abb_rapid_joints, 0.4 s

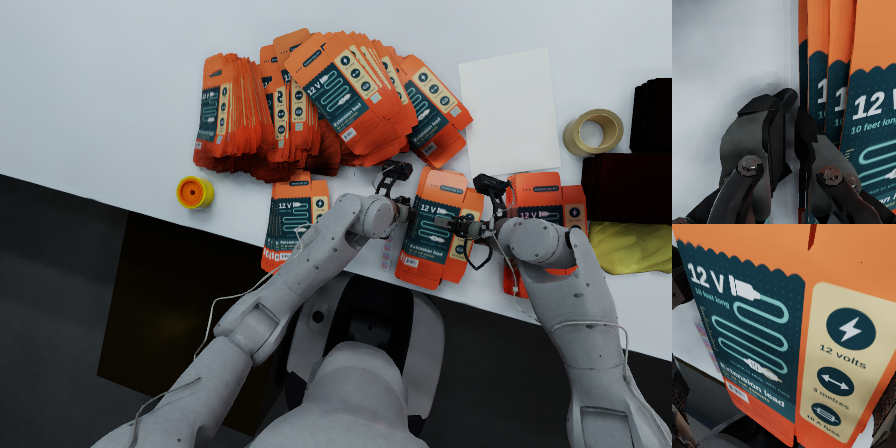R joints -53 -57 43 -79 -12 21 65, 393 -115 47, 0 49 -87, 0 -87 -49, 121. L joints 64 -88 -57 -70 49 21 -61, 407 1 16, 17 -40 -90, -3 -92 40, 0. Camera 378 41 859, -7 17 -98, 24 -96 -18
T_ROB_R: MoveAbsJ [-53.5,-57.4,43.4,-78.5,-11.9,21.5,65.2], vmax, fine, tool0;
T_ROB_R: g_MoveTo 120.6;
T_ROB_L: MoveAbsJ [63.7,-88.2,-57.1,-70.2,48.7,21.1,-60.6], vmax, fine, tool0;
T_ROB_L: g_MoveTo 0.0;

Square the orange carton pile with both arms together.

T_ROB_R: MoveAbsJ [-53.4,-58.3,43.1,-78.5,-12.2,22.2,64.9], vmax, fine, tool0;
T_ROB_R: g_MoveTo 120.5;
T_ROB_L: MoveAbsJ [63.4,-88.9,-56.8,-69.7,49.0,21.4,-60.3], vmax, fine, tool0;
